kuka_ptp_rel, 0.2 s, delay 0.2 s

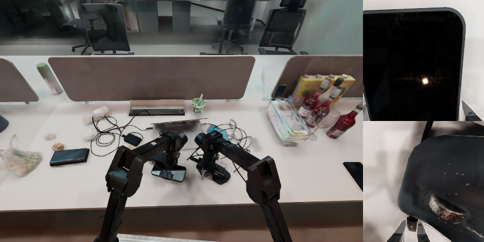R joints 34 137 115 -74 -10 57, 343 -40 14, -21 9 -97, -41 -91 1, 10. L joints -27 125 95 -62 -5 -106, 359 127 16, -3 10 -99, 98 -20 -5, 82. Camera -52 51 815, 69 4 -73, 7 -100 1

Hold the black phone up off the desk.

R: PTP_REL {A1 0.21, A2 -0.49, A3 -0.19, A4 0.12, A5 0.03, A6 1.87}
R: GRIP(0.0)
L: PTP_REL {A1 -0.28, A2 -1.16, A3 -1.79, A4 1.35, A5 0.07, A6 7.99}
L: GRIP(41.7)
